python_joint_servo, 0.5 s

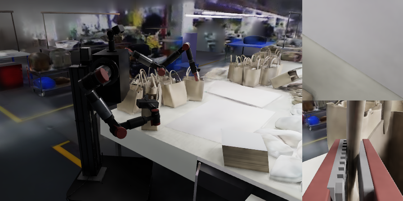R joints 118 -98 -127 -66 96 77 -79, 178 138 250, -39 92 -7, 92 38 -11, 6. L joints -149 -78 102 -76 -20 113 -9, 595 468 339, 32 -2 -95, -2 -100 2, 70. Camera 397 -1435 821, -9 93 -34, 99 10 0
right.servo_j([2.064, -1.708, -2.209, -1.158, 1.675, 1.339, -1.378])
right.gripper.move(0.006)
left.servo_j([-2.595, -1.357, 1.784, -1.324, -0.350, 1.976, -0.160])
left.gripper.move(0.070)

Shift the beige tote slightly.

right.servo_j([2.063, -1.708, -2.207, -1.156, 1.674, 1.340, -1.384])
right.gripper.move(0.022)
